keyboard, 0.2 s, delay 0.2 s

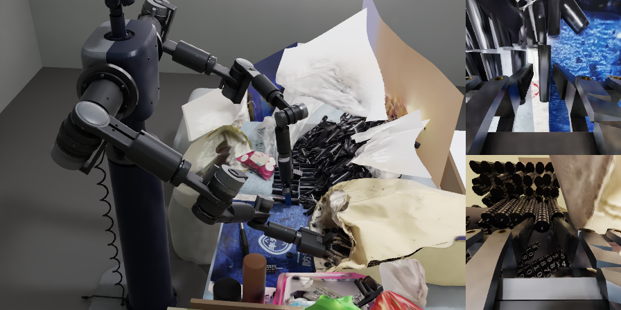R 387 1243 1242, 94 31 -11, -12 0 -99, 34. L 205 1255 1553, 14 99 -2, -17 0 -99, 33. Camera 1273, 0 56 83, 100 0 0

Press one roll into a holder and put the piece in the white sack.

R> w1 x5 L> f1 x6
